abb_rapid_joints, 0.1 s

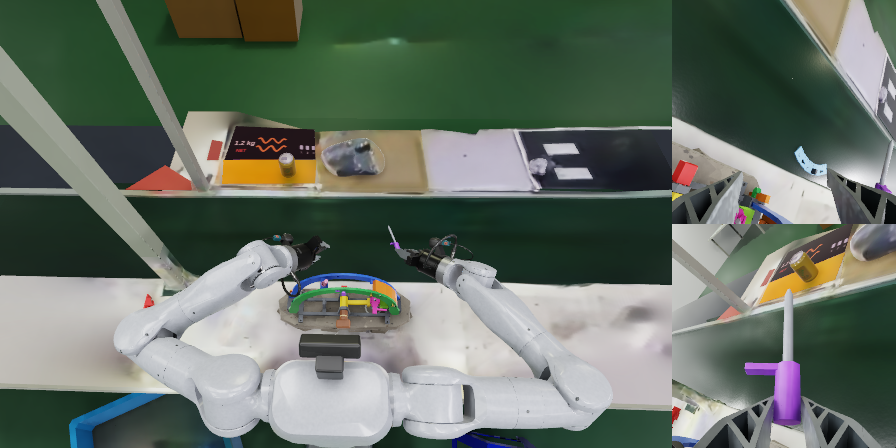R joints 104 3 -122 -116 114 21 10, 438 -178 280, 59 69 -42, 36 -69 -63, 13. L joints 36 -29 -37 -129 -162 -6 58, 409 43 306, 50 -54 -68, 35 -60 72, 45. Camera -124 -32 1317, 53 4 -85, 3 -100 -2
T_ROB_R: MoveAbsJ [104.3,2.9,-122.2,-116.0,114.5,20.7,9.6], vmax, fine, tool0;
T_ROB_R: g_MoveTo 12.5;
T_ROB_L: MoveAbsJ [35.7,-29.1,-36.8,-129.0,-161.8,-5.9,57.9], vmax, fine, tool0;
T_ROB_L: g_MoveTo 45.5;

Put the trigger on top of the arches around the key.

T_ROB_R: g_MoveTo 0.0;
T_ROB_L: MoveAbsJ [38.1,-23.1,-38.1,-131.4,-163.0,-5.9,55.5], vmax, fine, tool0;
T_ROB_L: g_MoveTo 45.9;
